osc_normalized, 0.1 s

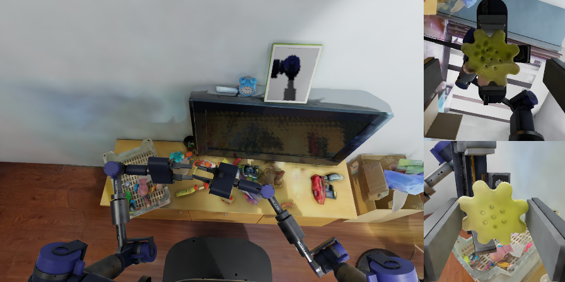R 449 111 397, 26 96 -5, 93 -26 -25, 43. L 447 143 398, -1 -100 1, 26 1 97, 73. Camera 56 34 1436, 47 2 -88, 4 -100 0

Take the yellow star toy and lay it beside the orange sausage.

[0.000, 0.000, 0.000, 0.000, 0.000, 0.000, 0.17, 0.003, 0.053, 0.051, 0.000, 0.000, 0.000, -0.61]
